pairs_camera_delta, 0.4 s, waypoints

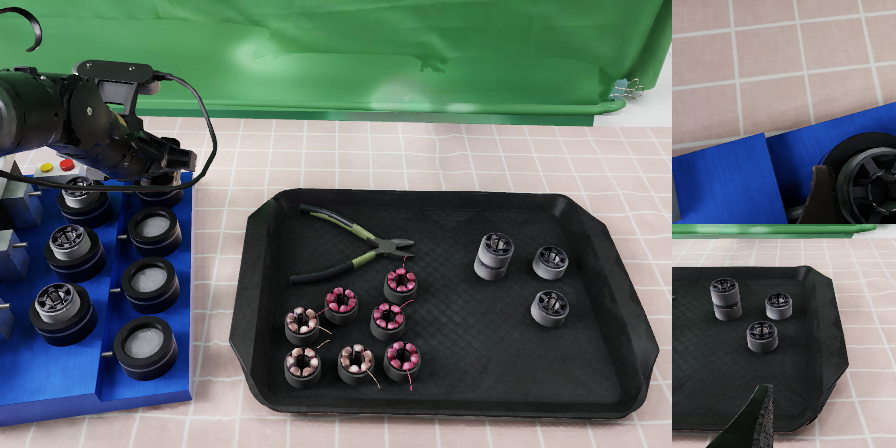R 313 151 393, -3 -49 87, 100 0 4, 100. L -219 -66 667, 5 12 99, 99 10 -6, 46. Camera 521, 2 -68 -73

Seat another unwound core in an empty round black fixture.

R: rotation rx=+0.1 ry=+0.0 rz=+0.0 | L: position x=+102 y=-11 z=-45 rotation rx=+0.9 ry=+7.8 rz=+7.7 grip=+1
